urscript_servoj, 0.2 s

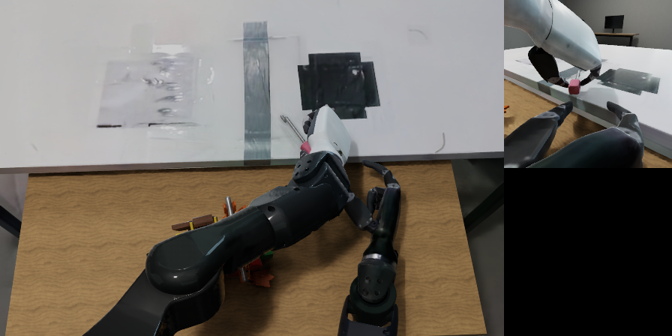R joints -15 11 -15 10 -23 10 -5, 526 -179 33, 78 61 -14, 62 -78 0, 45, tips 0 96 172, 1 158 187, -13 98 116, -31 103 119, -51 105 116. L joints -72 -10 -72 63 59 18 -32, 577 -102 22, 21 21 -95, 77 -63 3, 23, tips 37 93 173, 37 135 183, 37 94 119, 53 96 115, 70 102 112. Camera 126 -17 905, 42 2 -91, 4 -100 0
servoj([-0.2624, 0.1993, -0.2608, 0.1797, -0.3992, 0.1694, -0.0932]) # right
rq_move(126) # right
set_thumb([0.000, 0.096, 0.172]) # right
set_index([0.001, 0.158, 0.187]) # right
set_middle([-0.013, 0.098, 0.116]) # right
set_ring([-0.031, 0.103, 0.119]) # right
set_little([-0.051, 0.105, 0.116]) # right
servoj([-1.2637, -0.1812, -1.2582, 1.0922, 1.0240, 0.3106, -0.5623]) # left
rq_move(186) # left
set_thumb([0.037, 0.093, 0.173]) # left
set_index([0.037, 0.135, 0.183]) # left
set_middle([0.037, 0.094, 0.119]) # left
set_ring([0.053, 0.096, 0.115]) # left
set_little([0.070, 0.102, 0.112]) # left

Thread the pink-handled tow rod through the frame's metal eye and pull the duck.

rq_move(134) # right
set_index([0.001, 0.159, 0.187]) # right
servoj([-1.2539, -0.1890, -1.2563, 1.1116, 1.0182, 0.2956, -0.5502]) # left
rq_move(255) # left
set_little([0.070, 0.102, 0.111]) # left
